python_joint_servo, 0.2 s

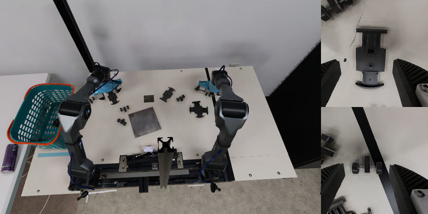R joints -10 106 -73 -7 42 18, 418 -371 192, 32 -13 -94, -38 -92 0, 67. L joints -13 117 -93 8 62 -44, 438 219 184, 17 10 -98, 48 -88 0, 73. Camera -172 -49 1061, 50 -2 -86, -5 -100 -1
right.servo_j([-0.181, 1.844, -1.276, -0.114, 0.740, 0.306])
right.gripper.move(0.067)
left.servo_j([-0.225, 2.050, -1.619, 0.145, 1.075, -0.766])
left.gripper.move(0.073)

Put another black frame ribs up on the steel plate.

right.gripper.move(0.068)
left.servo_j([-0.225, 2.066, -1.612, 0.143, 1.058, -0.761])
left.gripper.move(0.074)
